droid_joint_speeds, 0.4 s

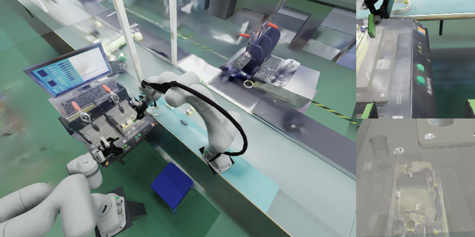R joints 29 50 -8 -95 84 107 -142, 520 66 38, -29 88 -38, 95 31 0, 61. L joints -88 -77 124 -170 5 189 114, 348 184 56, 32 -87 -38, -94 -35 0, 87. Camera -204 11 1035, 47 -24 -85, -45 -89 0

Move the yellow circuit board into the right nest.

[-0.02, 0.01, 0.02, 0.01, -0.01, 0.01, -0.02, 0.76, 0.00, 0.00, 0.00, 0.00, 0.00, 0.00, 0.00, 0.00]
